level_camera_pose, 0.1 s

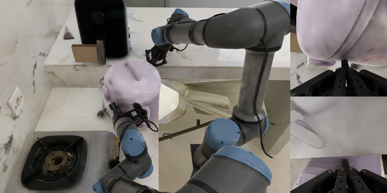R 19 760 911, -50 74 -46, 83 26 -49, 0. L -127 770 659, -29 42 86, 45 85 -27, 0. Camera 761, 0 73 69, 100 0 0
R505690478450574454583526451000 L468693415471542586545585473000

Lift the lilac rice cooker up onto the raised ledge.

R504689477450574454583526451000 L469691416471542586544586473000
